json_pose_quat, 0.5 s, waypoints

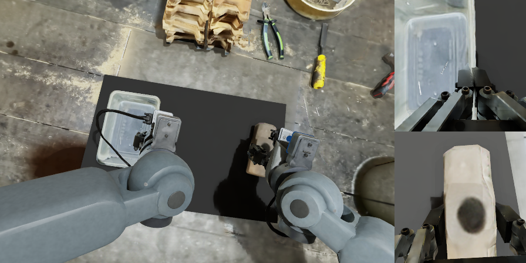R 434 -157 52, 42 -2 -91, -3 -100 0, 52. L 409 140 59, 41 21 -89, 7 -98 -20, 2. Camera 292 64 699, 22 -6 -97, 20 -97 10
{"right": {"position": [0.434, -0.157, 0.052], "rotation": [0.006, 0.976, -0.016, 0.217], "gripper": 0.052}, "left": {"position": [0.409, 0.140, 0.059], "rotation": [0.107, -0.971, -0.015, -0.214], "gripper": 0.002}}

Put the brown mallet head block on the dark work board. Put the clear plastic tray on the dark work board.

{"right": {"position": [0.428, -0.151, 0.041], "rotation": [0.004, 0.977, -0.008, 0.214], "gripper": 0.081}, "left": {"position": [0.408, 0.138, 0.046], "rotation": [0.106, -0.971, -0.016, -0.215], "gripper": 0.035}}
